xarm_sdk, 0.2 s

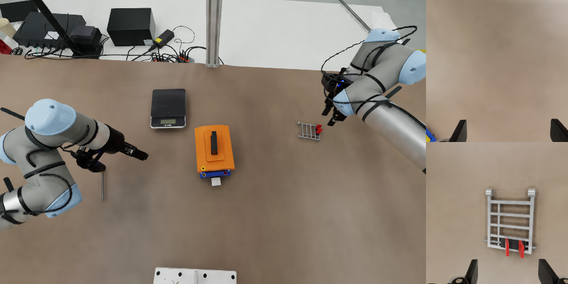R 661 -507 81, -37 7 -93, 92 -9 -38, 68. L 475 234 90, 8 -26 -96, 43 88 -20, 88. Camera 255 -28 725, 40 -1 -92, 4 -100 3
right.set_servo_cartesian([660.8, -506.7, 81.5, -157.9, -1.6, 83.9])
right.set_gripper_position(656)
left.set_servo_cartesian([474.6, 233.6, 89.5, -168.0, 10.8, 156.1])
left.set_gripper_position(850)

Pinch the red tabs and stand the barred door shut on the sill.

right.set_servo_cartesian([660.9, -506.6, 81.5, -157.9, -1.6, 84.0])
right.set_gripper_position(655)
left.set_servo_cartesian([445.0, 344.9, 76.0, -175.0, 3.4, 178.5])
